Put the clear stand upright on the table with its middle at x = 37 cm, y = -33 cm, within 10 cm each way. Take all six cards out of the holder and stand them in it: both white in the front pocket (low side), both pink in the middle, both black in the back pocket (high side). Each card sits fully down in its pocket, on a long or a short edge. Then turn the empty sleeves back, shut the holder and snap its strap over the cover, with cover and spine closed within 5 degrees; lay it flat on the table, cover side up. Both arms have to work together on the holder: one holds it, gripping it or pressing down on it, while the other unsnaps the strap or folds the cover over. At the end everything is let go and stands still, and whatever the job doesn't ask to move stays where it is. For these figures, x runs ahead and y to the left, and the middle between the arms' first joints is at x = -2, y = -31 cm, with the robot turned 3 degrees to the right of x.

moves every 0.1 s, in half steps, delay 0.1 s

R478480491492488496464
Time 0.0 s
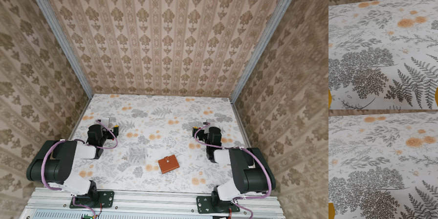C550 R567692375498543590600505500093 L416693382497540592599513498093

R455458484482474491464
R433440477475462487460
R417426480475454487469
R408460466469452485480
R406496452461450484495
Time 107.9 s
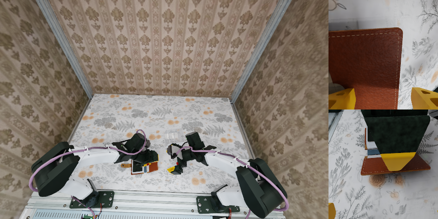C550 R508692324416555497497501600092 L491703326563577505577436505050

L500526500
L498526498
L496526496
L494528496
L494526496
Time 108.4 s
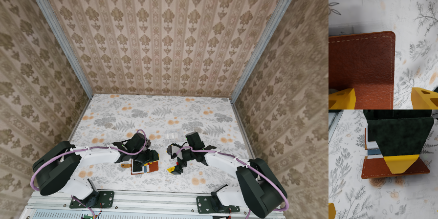C550 R508692324416555497497501600092 L492703327564576505576435505050

L494528496
L494528496
L494528496
L494528494
L494528494
L496522496
L498516498
L498514498
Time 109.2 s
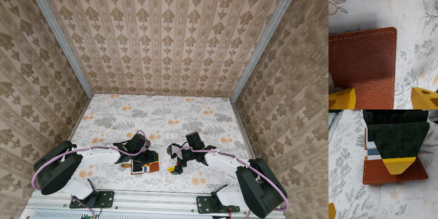C550 R508692324416555497497501600092 L491704327564577505577436505050

L498514498
L498514498
L498516498
L498514498
L498514498
L498514498
L498514498
L498514498
L498514498
L498510496
L500506498
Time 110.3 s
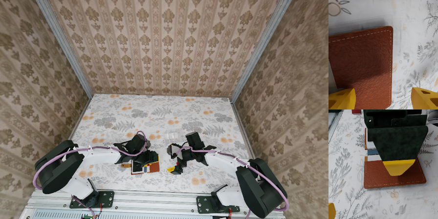C550 R508692324416555497497501600092 L491706327563577505577437505050

L490476498500500498500
L480452497500500494500
L466440496506508496500
L456436494514516495500
L447456488520530499500
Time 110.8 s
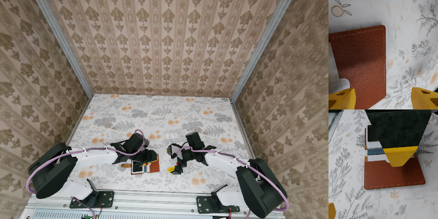C550 R508692324416555497497501600092 L488701327564576508576435504050

L441474481524540503500
L437488475526546507496
L437490469528550507500
L441486471530554507495
L441486471532554505500
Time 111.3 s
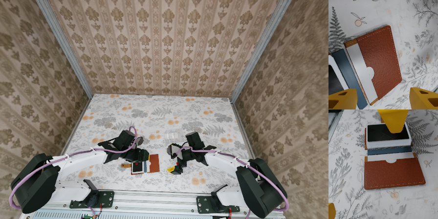C550 R508692324416555497497501600092 L478697328563577510577439479047

L443486471532554505500
L445488468532556503500
L457488468530556503500
L467490467530556503500
R476514507500494508500 L476494467524552505500
